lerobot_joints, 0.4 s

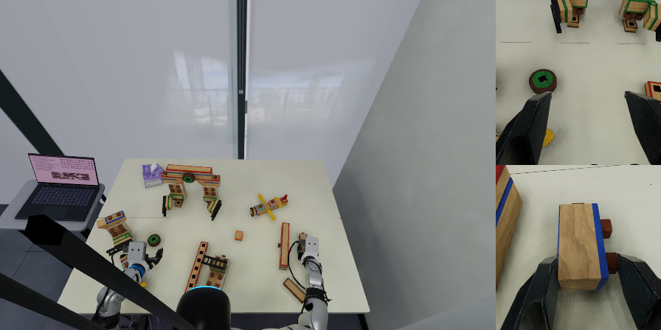R joints -28 -52 11 35 53 19 7, 374 -351 21, 84 -11 -54, -13 -99 0, 43. L joints -13 60 31 -25 -92 71 28, 313 243 153, 85 -11 -51, -8 -99 8, 60. Camera -62 -68 1000, 68 -4 -73, -3 -100 2
{"right_j1.pos": -27.6, "right_j2.pos": -52.3, "right_j3.pos": 11.4, "right_j4.pos": 34.6, "right_j5.pos": 53.3, "right_j6.pos": 19.5, "right_j7.pos": 6.7, "right_grip.pos": 52, "left_j1.pos": -13.5, "left_j2.pos": 60.2, "left_j3.pos": 30.8, "left_j4.pos": -25.5, "left_j5.pos": -92.4, "left_j6.pos": 70.5, "left_j7.pos": 27.6, "left_grip.pos": 74}

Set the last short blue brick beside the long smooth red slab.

{"right_j1.pos": -26.4, "right_j2.pos": -59.5, "right_j3.pos": 5.9, "right_j4.pos": 19.7, "right_j5.pos": 63.4, "right_j6.pos": 31.7, "right_j7.pos": 4.9, "right_grip.pos": 0, "left_j1.pos": -20.1, "left_j2.pos": 59.1, "left_j3.pos": 25.2, "left_j4.pos": -18.3, "left_j5.pos": -93.3, "left_j6.pos": 70.5, "left_j7.pos": 16.4, "left_grip.pos": 75}
